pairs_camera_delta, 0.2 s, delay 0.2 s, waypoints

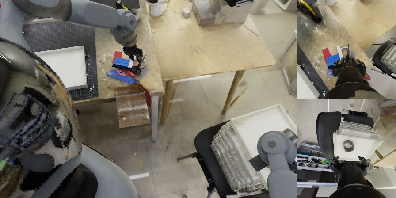R 499 198 865, 51 21 83, -44 -77 46, 101. L -58 -189 1150, 15 35 93, 88 38 -28, 34. Camera 950, 0 -52 -86

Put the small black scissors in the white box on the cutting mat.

R: position x=+0 y=+0 z=-1 rotation rx=-0.2 ry=+0.1 rz=-0.2 grip=+1 | L: position x=+7 y=+14 z=+31 rotation rx=-1.2 ry=-1.1 rz=+0.1 grip=-1
